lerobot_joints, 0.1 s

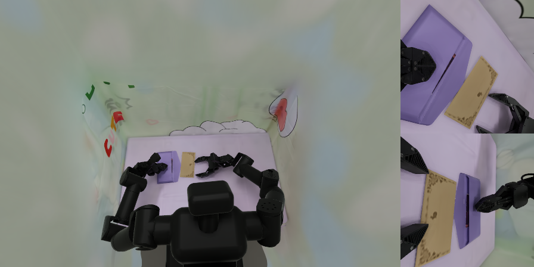R joints -44 -26 80 -54 -35 -20 47, 420 49 8, -6 89 -45, 100 6 -1, 87. L joints 2 37 -8 -105 -5 36 -55, 429 242 27, 36 -53 -76, -83 -56 -1, 0. Camera -93 30 1410, 48 -1 -88, -3 -100 0
{"right_j1.pos": -43.7, "right_j2.pos": -25.6, "right_j3.pos": 80.2, "right_j4.pos": -53.7, "right_j5.pos": -34.9, "right_j6.pos": -20.0, "right_j7.pos": 46.8, "right_grip.pos": 80, "left_j1.pos": 1.8, "left_j2.pos": 37.1, "left_j3.pos": -7.7, "left_j4.pos": -105.5, "left_j5.pos": -4.7, "left_j6.pos": 36.2, "left_j7.pos": -55.1, "left_grip.pos": 0}

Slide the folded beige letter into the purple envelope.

{"right_j1.pos": -43.9, "right_j2.pos": -24.6, "right_j3.pos": 80.6, "right_j4.pos": -54.0, "right_j5.pos": -34.4, "right_j6.pos": -18.8, "right_j7.pos": 46.1, "right_grip.pos": 80, "left_j1.pos": 2.0, "left_j2.pos": 37.0, "left_j3.pos": -7.8, "left_j4.pos": -105.3, "left_j5.pos": -4.7, "left_j6.pos": 36.4, "left_j7.pos": -55.1, "left_grip.pos": 0}
